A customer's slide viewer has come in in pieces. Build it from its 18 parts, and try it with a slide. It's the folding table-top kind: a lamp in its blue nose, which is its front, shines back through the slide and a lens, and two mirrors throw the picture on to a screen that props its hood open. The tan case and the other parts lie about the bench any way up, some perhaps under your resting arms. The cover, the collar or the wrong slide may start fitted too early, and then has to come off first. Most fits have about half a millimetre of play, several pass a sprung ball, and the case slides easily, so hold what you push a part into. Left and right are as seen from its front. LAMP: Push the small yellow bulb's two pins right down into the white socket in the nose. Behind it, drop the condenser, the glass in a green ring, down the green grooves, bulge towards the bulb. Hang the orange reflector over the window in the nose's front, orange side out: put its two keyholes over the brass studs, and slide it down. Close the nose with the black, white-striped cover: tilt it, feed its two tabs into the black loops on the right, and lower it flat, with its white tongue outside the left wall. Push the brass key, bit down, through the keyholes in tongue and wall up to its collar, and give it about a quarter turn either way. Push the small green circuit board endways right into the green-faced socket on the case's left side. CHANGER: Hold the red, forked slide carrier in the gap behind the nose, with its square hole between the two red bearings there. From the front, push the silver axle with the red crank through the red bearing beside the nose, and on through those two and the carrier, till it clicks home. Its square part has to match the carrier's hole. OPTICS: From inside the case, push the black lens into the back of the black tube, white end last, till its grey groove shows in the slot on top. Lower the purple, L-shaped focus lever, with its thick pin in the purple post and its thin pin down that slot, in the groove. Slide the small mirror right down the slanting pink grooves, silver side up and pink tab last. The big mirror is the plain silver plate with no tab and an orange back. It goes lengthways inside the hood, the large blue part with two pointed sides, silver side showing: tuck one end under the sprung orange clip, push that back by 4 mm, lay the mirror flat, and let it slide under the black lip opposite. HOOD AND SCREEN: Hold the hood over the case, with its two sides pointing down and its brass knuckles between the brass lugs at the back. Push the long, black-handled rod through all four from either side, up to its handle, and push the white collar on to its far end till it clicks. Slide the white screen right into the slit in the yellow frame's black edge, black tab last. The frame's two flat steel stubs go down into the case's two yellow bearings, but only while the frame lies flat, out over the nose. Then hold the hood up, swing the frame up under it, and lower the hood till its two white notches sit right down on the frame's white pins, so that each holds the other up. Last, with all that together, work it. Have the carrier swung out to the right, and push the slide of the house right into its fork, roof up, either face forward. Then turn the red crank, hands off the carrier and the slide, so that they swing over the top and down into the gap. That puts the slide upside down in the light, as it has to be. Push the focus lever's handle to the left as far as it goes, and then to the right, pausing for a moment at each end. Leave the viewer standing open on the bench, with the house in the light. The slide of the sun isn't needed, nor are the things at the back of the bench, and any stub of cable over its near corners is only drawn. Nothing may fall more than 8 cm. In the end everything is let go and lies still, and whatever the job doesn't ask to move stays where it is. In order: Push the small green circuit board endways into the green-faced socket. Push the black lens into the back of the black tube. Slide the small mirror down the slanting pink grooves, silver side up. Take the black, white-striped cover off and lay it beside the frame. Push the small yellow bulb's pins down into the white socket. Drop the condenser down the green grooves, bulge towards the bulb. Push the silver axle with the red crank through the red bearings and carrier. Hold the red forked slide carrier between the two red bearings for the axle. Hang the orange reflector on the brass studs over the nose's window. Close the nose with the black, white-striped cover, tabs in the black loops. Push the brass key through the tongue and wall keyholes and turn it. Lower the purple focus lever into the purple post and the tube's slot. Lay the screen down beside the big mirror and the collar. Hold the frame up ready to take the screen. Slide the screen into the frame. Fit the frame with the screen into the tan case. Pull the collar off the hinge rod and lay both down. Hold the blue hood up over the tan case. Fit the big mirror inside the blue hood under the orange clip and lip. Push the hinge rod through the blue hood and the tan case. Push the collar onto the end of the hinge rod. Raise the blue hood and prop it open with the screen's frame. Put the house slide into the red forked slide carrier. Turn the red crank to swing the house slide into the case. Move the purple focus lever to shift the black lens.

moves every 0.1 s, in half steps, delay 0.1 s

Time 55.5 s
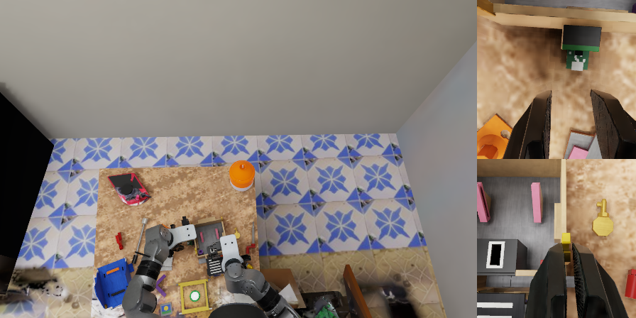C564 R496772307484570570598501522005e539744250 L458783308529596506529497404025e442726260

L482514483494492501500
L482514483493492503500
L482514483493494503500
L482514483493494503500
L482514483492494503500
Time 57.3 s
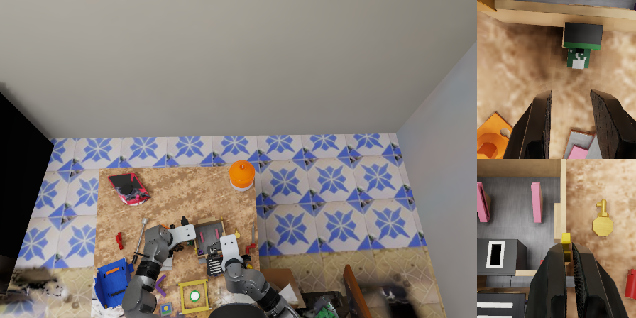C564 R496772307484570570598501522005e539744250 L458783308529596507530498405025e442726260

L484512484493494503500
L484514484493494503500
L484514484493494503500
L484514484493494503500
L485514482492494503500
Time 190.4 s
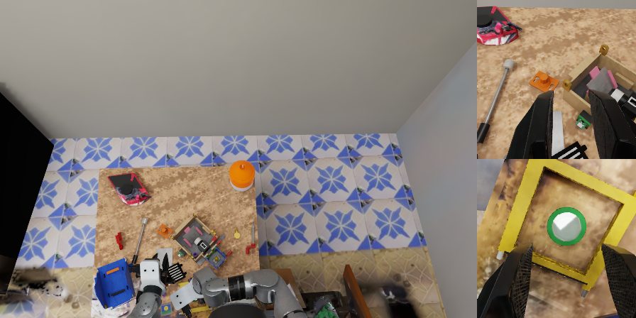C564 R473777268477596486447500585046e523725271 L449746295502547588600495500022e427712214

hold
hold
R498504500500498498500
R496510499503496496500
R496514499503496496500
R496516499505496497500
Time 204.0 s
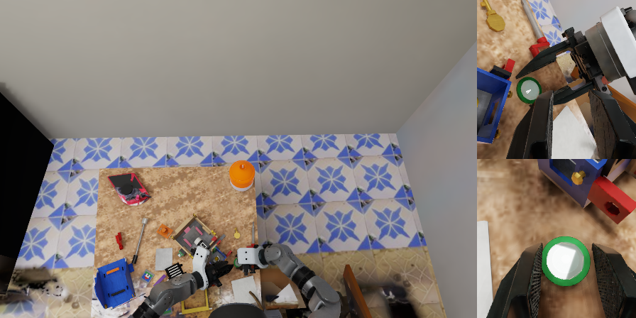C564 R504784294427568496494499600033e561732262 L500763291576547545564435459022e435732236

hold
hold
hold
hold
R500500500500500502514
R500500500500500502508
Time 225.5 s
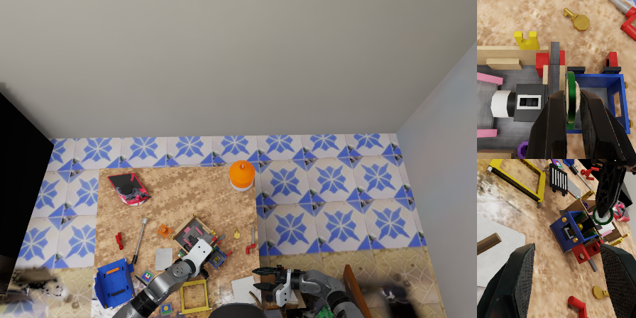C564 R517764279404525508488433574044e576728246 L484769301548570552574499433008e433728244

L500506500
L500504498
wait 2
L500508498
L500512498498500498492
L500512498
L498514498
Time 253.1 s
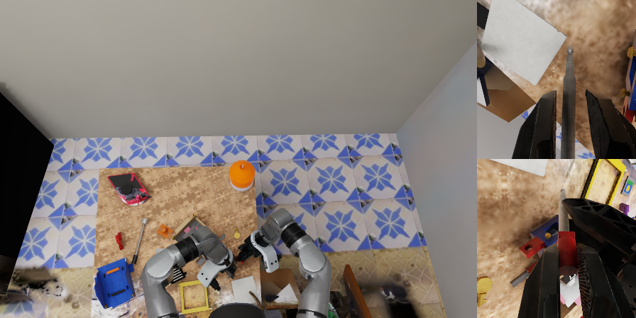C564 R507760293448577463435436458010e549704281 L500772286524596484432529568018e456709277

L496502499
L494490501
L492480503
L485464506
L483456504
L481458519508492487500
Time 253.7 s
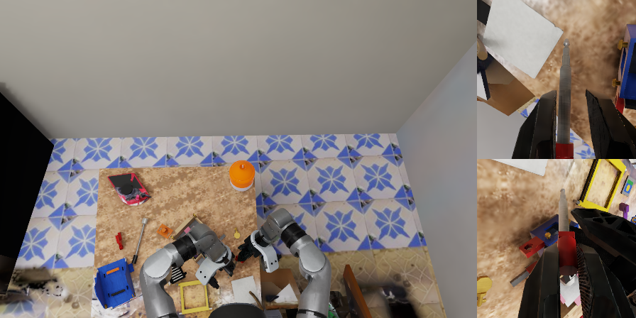C564 R506760293448577463435436458010e549704281 L499767287524596485432528567018e454707277

L479466533516482474500
L488468553528468458500
L501468563535462453500
L508458568538454449500
L510448572536452447500
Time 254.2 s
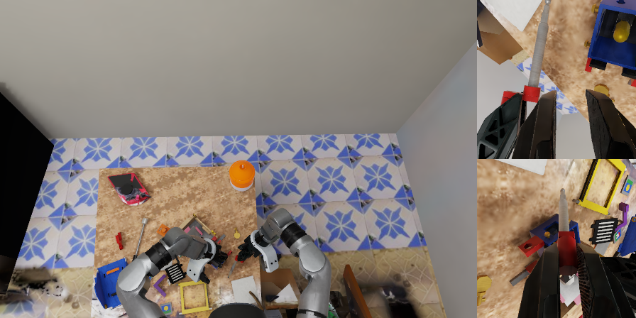C564 R506760293448577463435436458010e549704281 L494761296548588506426537556018e441706269

L501442573532446448500
L493438574530444448500
L481436572526440449500
L472434569522440449500
L458436565518438448500
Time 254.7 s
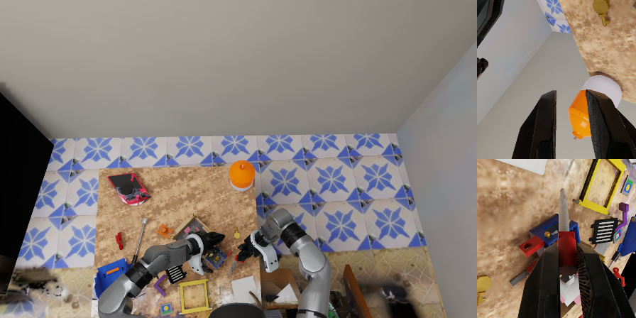C564 R506760293448577463435436458010e549704281 L492751311564562546424556532018e432711258

L449440561513436449500
L437444557510434449500
L431448555507434451500
L418458547503434452500
L415464542501434452500
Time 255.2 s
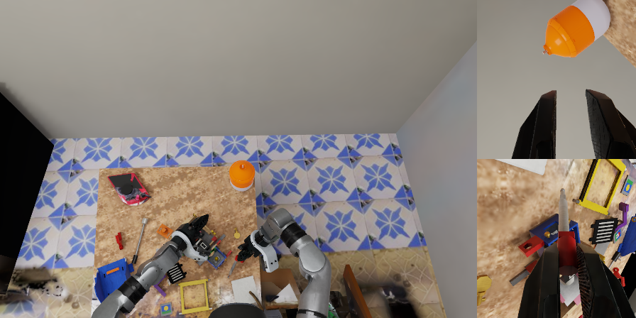C564 R506760293448577463435436458010e549704281 L479741323551536578441581501018e429715249

L410474533495434451500
L407482527493436450500
L402490518491436450500
L403498514489438450500e509536481
L402506506487438450500e513536484
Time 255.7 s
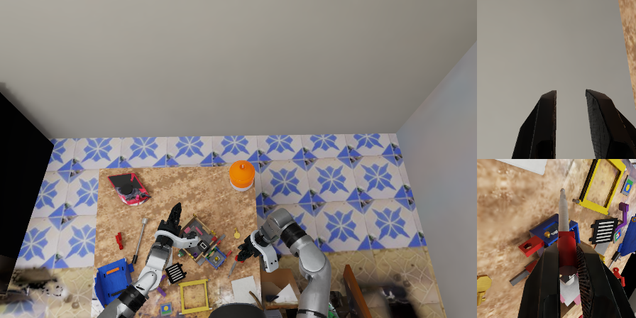C564 R506760293448577463435436458010e549704281 L458739330518528594480595476018e429719245

L403508502487440450500
L398516493485438449500
L403526488483440447500
L406534478482442447500
L411538475480444446500
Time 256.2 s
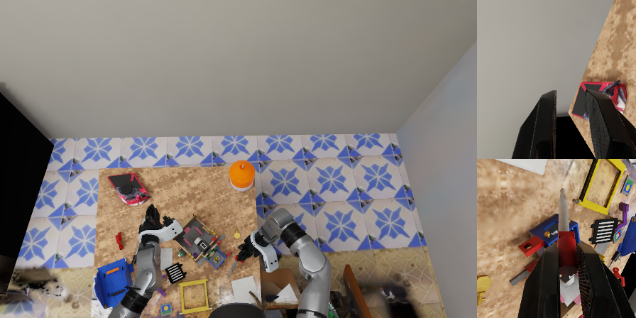C564 R506760293448577463435436458010e549704281 L438743329488539591532588467018e432726243

L418542470480444446500
L422546466480444444500
L429546461482446445500
L433548458482448443500
L440548457482448443500
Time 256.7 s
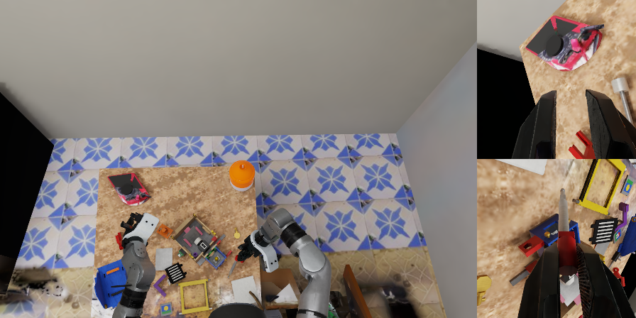C564 R506760293448577463435436458010e549704281 L422754322474561575577560478018e435730245

L446548458482448441500
L450550456482450441500
L454552453483450439500
L458548457486454445500
L461544464487460450500
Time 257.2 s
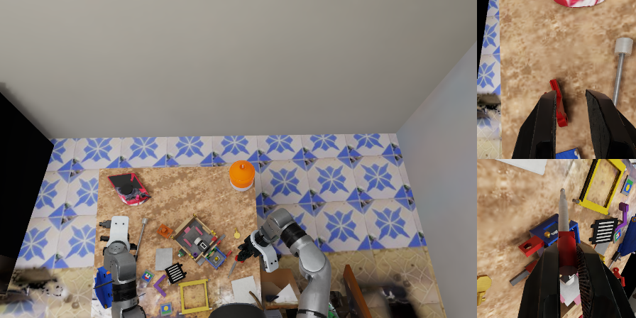C564 R506760293448577463435436458010e549704281 L411764313480580556598518509018e436729249

L463532476491472466500
L464520483493482479500
L475508490497492493500
L485502494
L492498499
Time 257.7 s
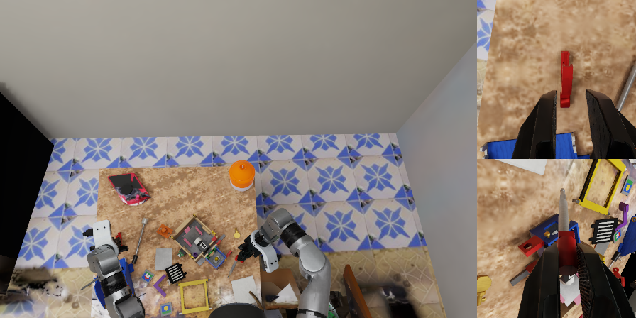C564 R506760293448577463435436458010e549704281 L405770309489587549596497527018e435725254

L494496501
L494496501499504506500
L494494501499504506500
L494494499499504506500
L492494499499504506500
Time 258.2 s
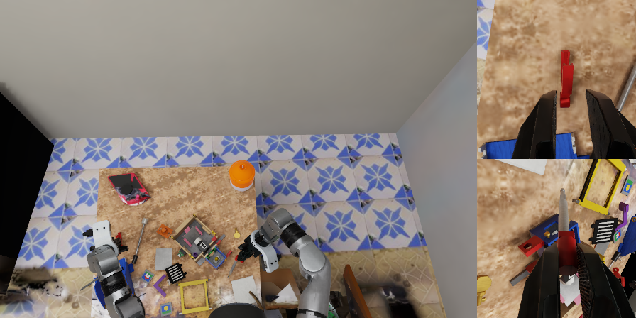C564 R506760293448577463435436458010e549704281 L405770309490587549596496527018e435725254

L492494499499504506500
L492494499499502506500
L492496499499502506500
L492494501499502506500
L494494501499504506500
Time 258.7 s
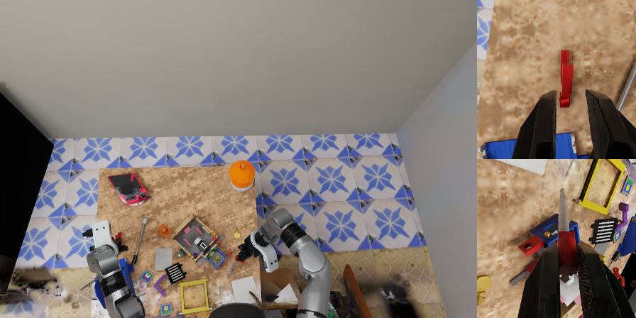C564 R506760293448577463435436458010e549704281 L405770309490587549596496527018e435725254

L494494499501504506500
L492494499501504508500
L492494499501504508500
L494494501499504506500
L494496501499504506500
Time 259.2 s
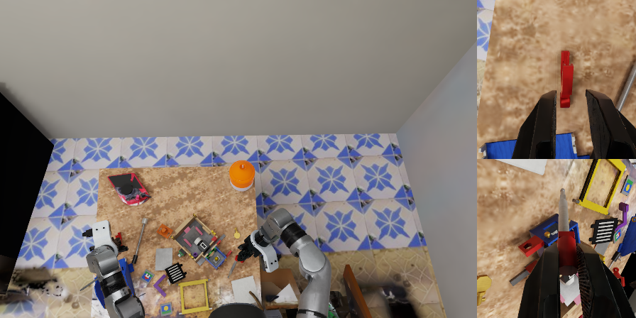C564 R506760293448577463435436458010e549704281 L405770309490586549596496527018e435725254

L494496499499502506500
L494496499499502506500
L494494499499504506500
L496496499499504506500
L494496499499504506500
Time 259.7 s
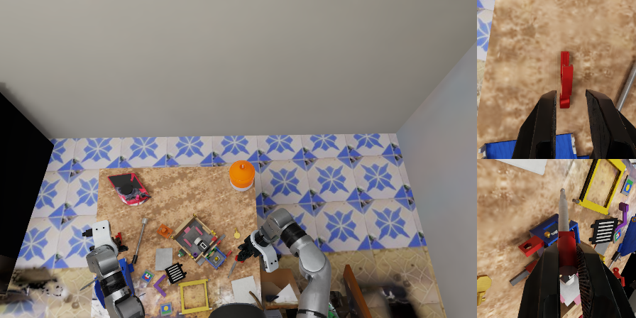C564 R506760293448577463435436458010e549704281 L405770309490586549596496527018e435725254

L494496499499502506500
L494496499499502506500
L494496499499502506500
L496496499499504506500
L496496499499504506500
L496496499499504506500
L494496499499504506500
L496498499499502504500
L498500500500502502500
hold
hold
L498496502
L498496502
L496496501
L498498502
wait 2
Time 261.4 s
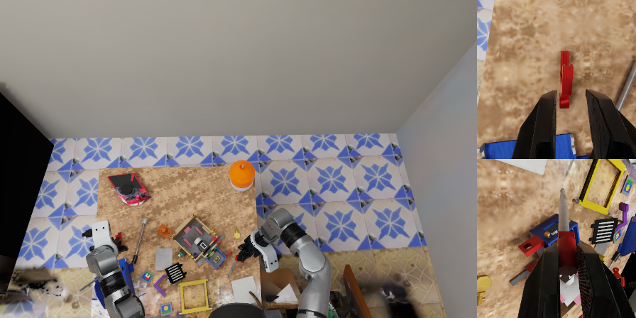C564 R506760293448577463435436458010e549704281 L405770309490586550596495527018e435725254

hold
hold
hold
hold
hold
hold
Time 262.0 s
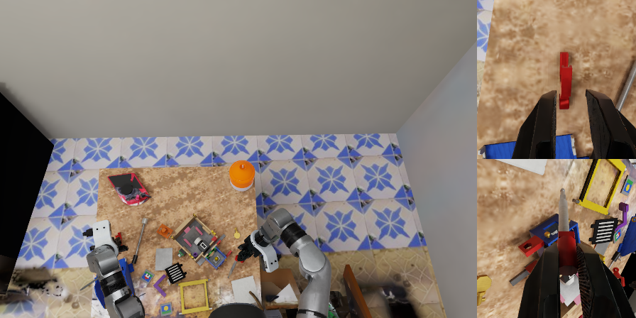C564 R506760293448577463435436458010e549704281 L405770309490586550596496526018e435725254

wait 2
L496506501498498502500
L495510503
L495514503496496501500
L498512502
L500512502
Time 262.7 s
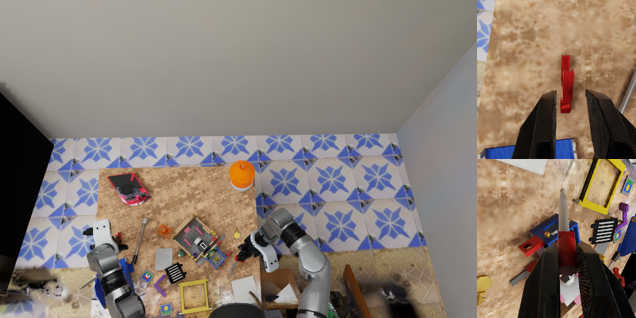C564 R506760293448577463435436458010e549704281 L405771310489586549596496527018e436724255

L499512504
L501514506
L501512506
L502510502
L502506500
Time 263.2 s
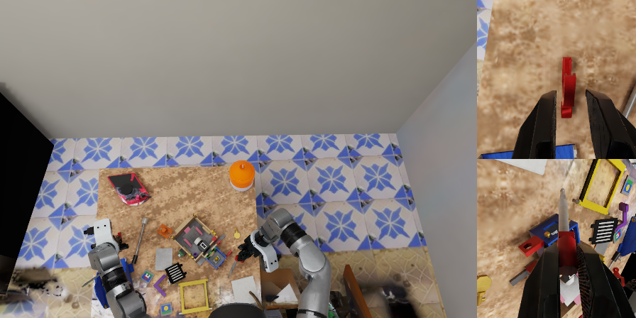C564 R506760293448577463435436458010e549704281 L404773311489587549596497528018e436724256

L502504500
L502504500
L502504500
L502504500
hold
hold
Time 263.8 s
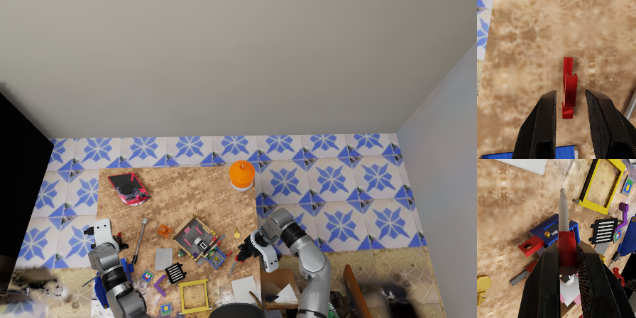C564 R506760293448577463435436458010e549704281 L404773311489587548596497528018e436724257

hold
hold
hold
L502504502
L501508506
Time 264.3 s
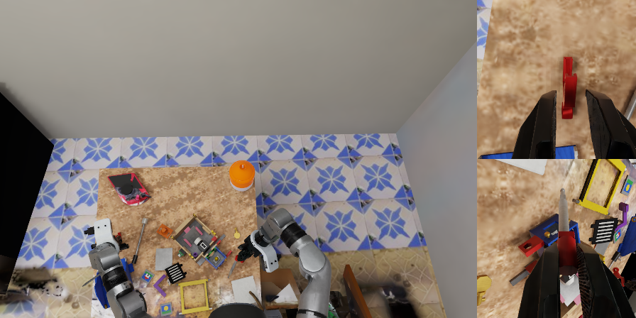C564 R506760293448577463435436458010e549704281 L404774311489587548596497528018e437723257

L501512506
L499512504
L500512502
L497510504
L499512506
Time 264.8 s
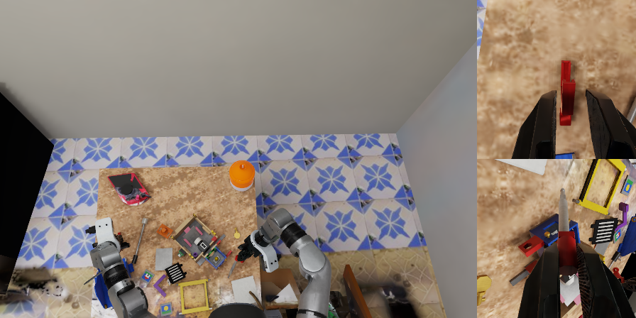C564 R506760293448577463435436458010e549704281 L405775312489587548596497528018e437723259

L497510504
L498508500
L498504498
L500502500500502500481
L502500500500502500481
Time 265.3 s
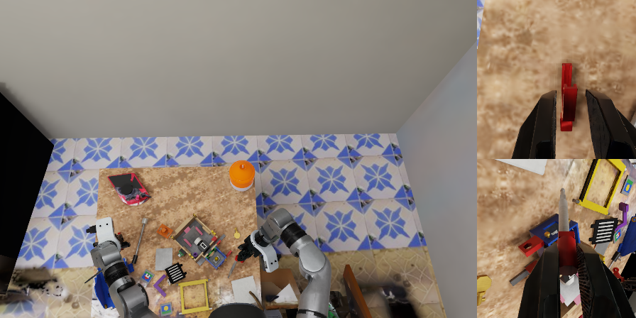C564 R506760293448577463435436458010e549704281 L404777313489587548596497528013e438721260

L500500500500500500492
L500500500500500500492
L500500498498500500492
hold
hold
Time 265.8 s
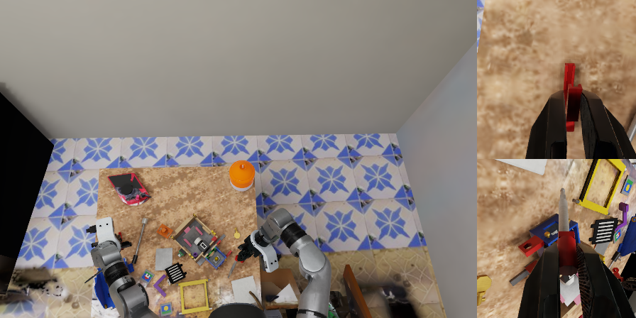C564 R506760293448577463435436458010e549704281 L404777313489587548596497527008e438721260

hold
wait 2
L500480500
L502462500500502502492
L526440502508510511492
L550432501515516518492
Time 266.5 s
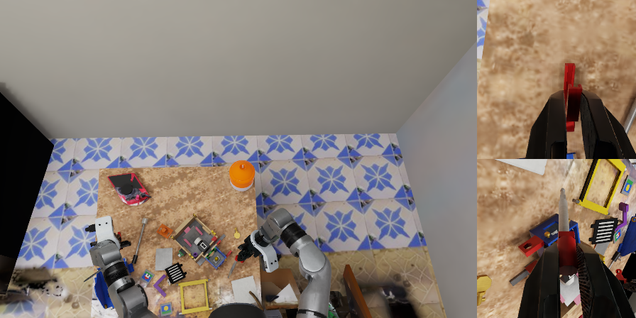C564 R506760293448577463435436458010e549704281 L404774312488588547596500526008e438723258

L596430508530532527492
L625428516538542530492
L638436512542550528492
L636436510543552526492
L641450504538554518492
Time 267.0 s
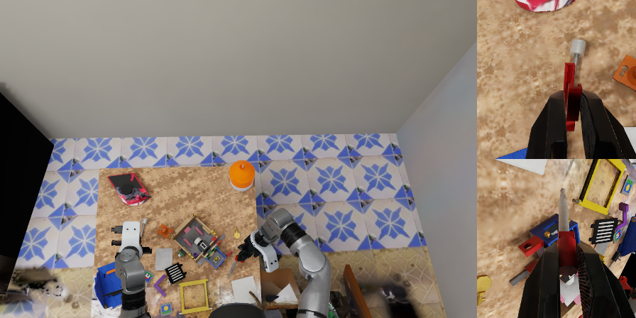C564 R506760293448577463435436458010e549704281 L426763313488574566599516501008e440736245

L645456505535556511492
L645464503528556500492
L646470499523558493492
L648478495515556480492
L651486492508554473492
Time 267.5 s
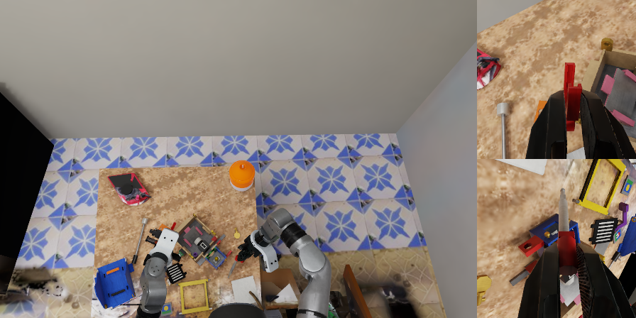C564 R506760293448577463435436458010e549704281 L456755314516558580591523465008e444740238

L641494492501548468492
L628498493497542467492
L602512493490530470492
L584520492488524472492
L558524492489516480492
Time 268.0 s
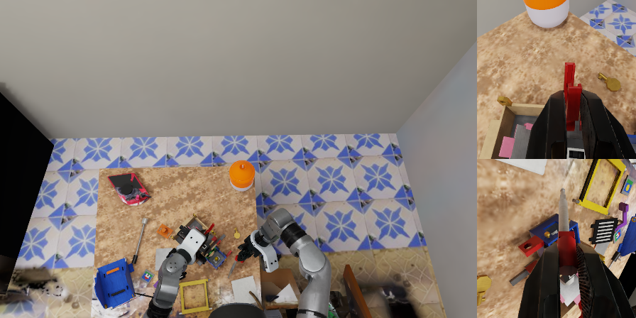C564 R506760293448577463435436458010e549704281 L483754313550551570579506439008e449742241

L539524494492510485492
L523514497496504489492
L512504498499502492492
L507500497
L507498497
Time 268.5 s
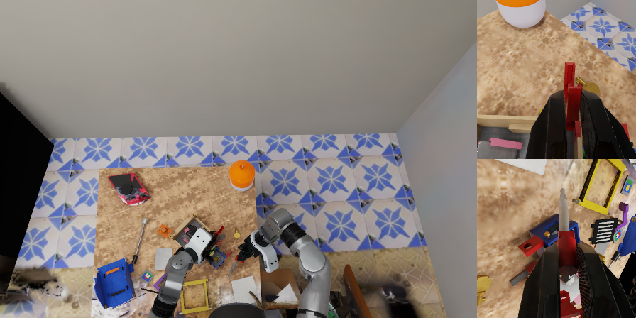C564 R506760293448577463435436458010e549704281 L488758313557550565576499435008e451743242

L505500495
L505500497
L505500497
L505500497
L505500497
L505500497
L505500497
L503500496
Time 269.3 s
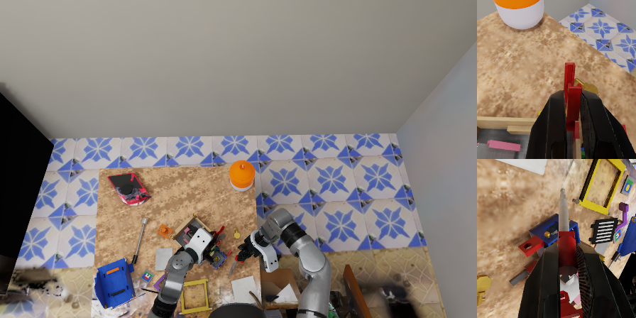C564 R506760293448577463435436458010e549704281 L489758313557550565576498435008e451743242

L503500496
L503498496
L504498499
L502498498
L502498498
L502498498
L502498498
L502498498
L502498498
L502498498
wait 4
L500508500500502500493
L500516498498504498493
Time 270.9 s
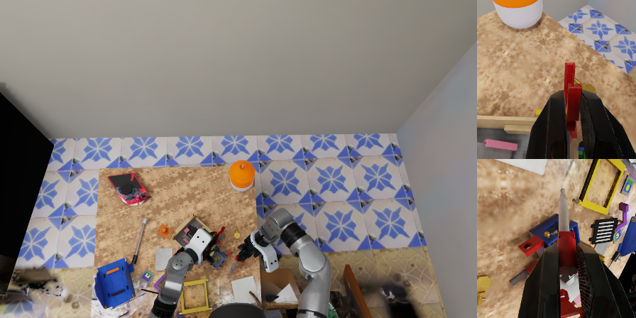C564 R506760293448577463435436458010e549704281 L489758313558549565576497435008e451744241

L498520498
L498520498498504500493
L500516500
L500516500
L498518500
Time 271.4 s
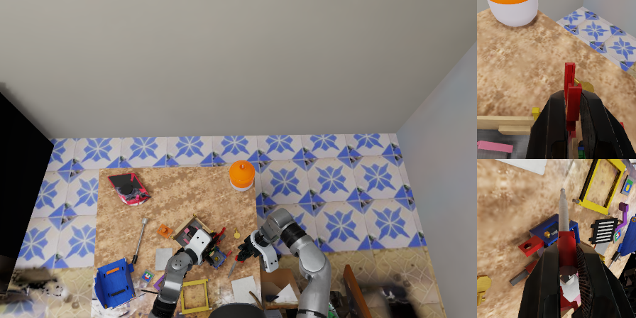C564 R506760293448577463435436458010e549704281 L489760312561548563574495433008e451744240

L498520500
L498518500
L498512500
L500508500
L500506500
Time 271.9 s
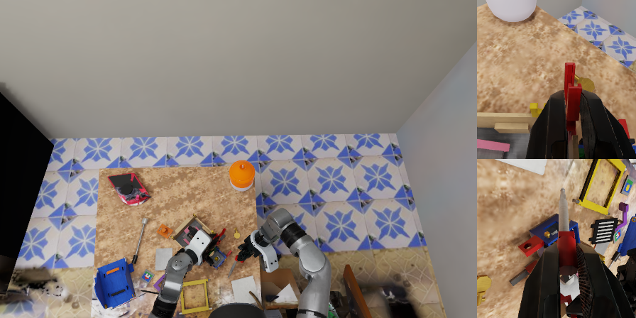C564 R506760293448577463435436458010e549704281 L489763312561548563574495433008e451744240

L498506500
L498504500
L498504500
L498504500
L498504500
L498504500
L498504500
L498504500
L498504500
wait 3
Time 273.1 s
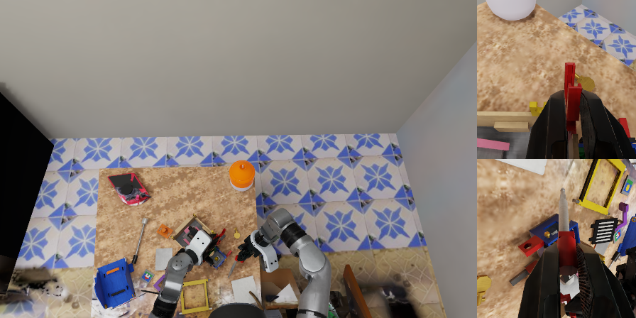C564 R506760293448577463435436458010e549704281 L489763312561549563574495433008e451744240

L498502502501500504493
L498504502503498507493
L498502502503498507493
hold
hold
hold
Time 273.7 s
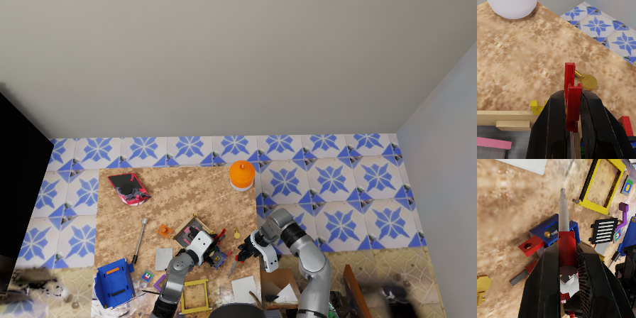C564 R506760293448577463435436458010e549704281 L489764312559550563574498433008e451744239

hold
L498504500
L498508502
L498512502
L498516502
L500514500
L500514500
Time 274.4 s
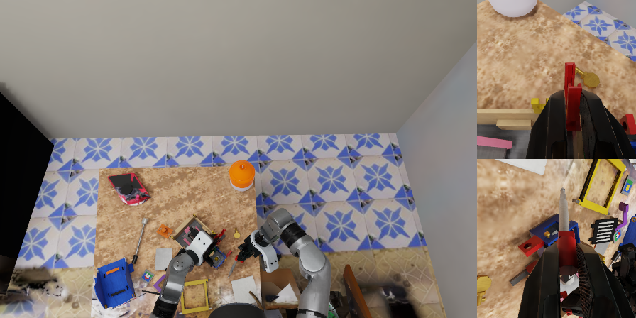C564 R506760293448577463436436458010e549704281 L489765312559550564574499433008e451744239

L498516500
L500514500
L500514500
L500514500
L500512500
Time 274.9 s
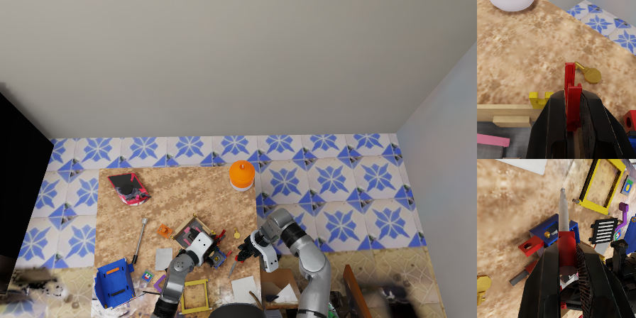C564 R506760293448577463436436458010e549704281 L489768312559550564574499433008e451744238

L500508500
L500504500
hold
hold
hold
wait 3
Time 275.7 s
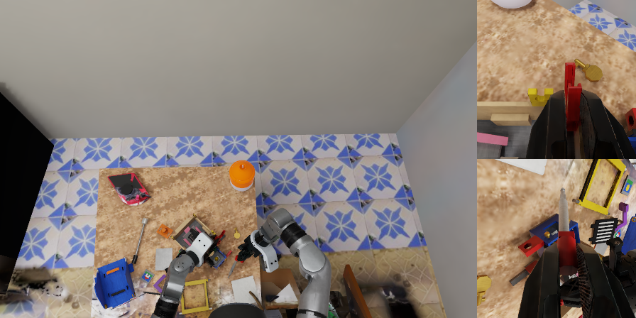C564 R506760293448577463436436458010e550704281 L489769312559550564574498433008e452744238

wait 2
R500480500501500508491
R502458498502500514491
R501444494500506538491
R500440488500512557491
R500452488498526568491
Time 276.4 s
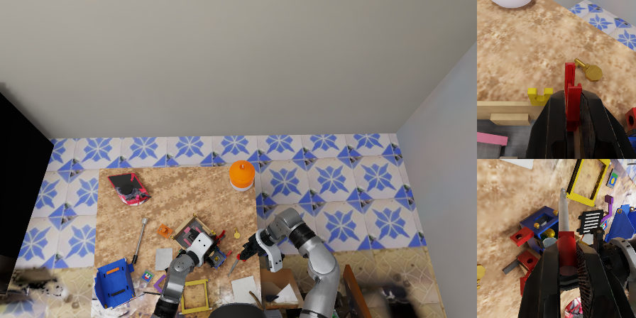C564 R508754293438570466442429460010e556703279 L489769312559550564574498433008e452744238

R496456487496534570491
R491462491488544565491
R493464495483550558491
R494468499476556551491
R498472502471560544491
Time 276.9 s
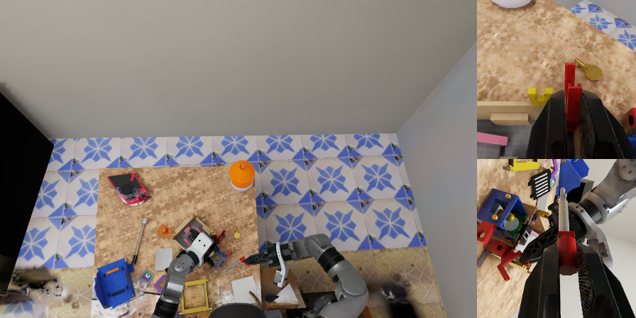C564 R510749289407533487469407483010e573710266 L489769312559550564574498433008e452744238

R500474502464562539491
R502478502459560534491
R504482503453558530491
R506486503448556527491
R508492499442552524491
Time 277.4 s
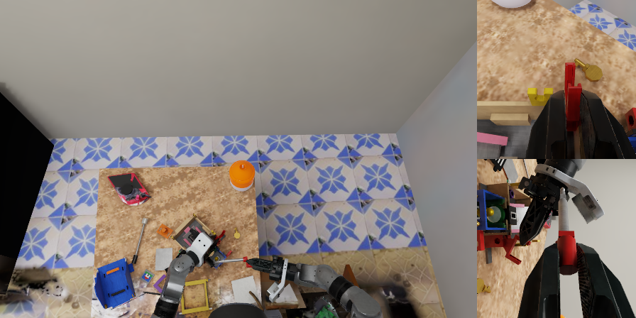C564 R512747289404512525493402520010e581713253 L489769312559550564574498433008e452744238

R508496497438548523491
R509502495434544523491
R507506491430540522491
R508510487428536524491
R508512485426534525491
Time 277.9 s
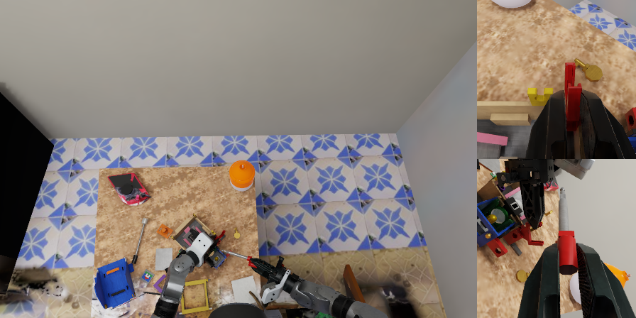C564 R514747289415516551521422559010e584712247 L489769312559550564574498433008e452744238

R509516483425530527491
R507518481425528529491
R507520481424524533491
R507520479424522535491
R507522479425518542491
